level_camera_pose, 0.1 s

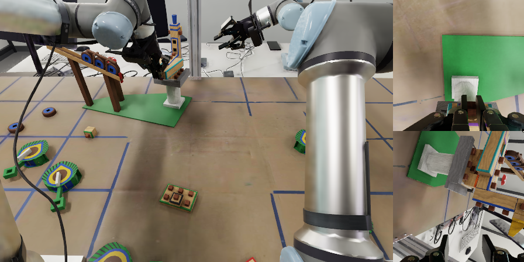R 90 337 925, -87 49 11, -50 -85 -16, 43. L -143 375 720, 9 95 30, -96 0 28, 13. Camera 587, 0 67 75, 100 1 0
R522584481413549511450415484043 L464594430509595530404500528013

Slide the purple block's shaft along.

R522584481413549511450415484044 L464594430509595530404500528034
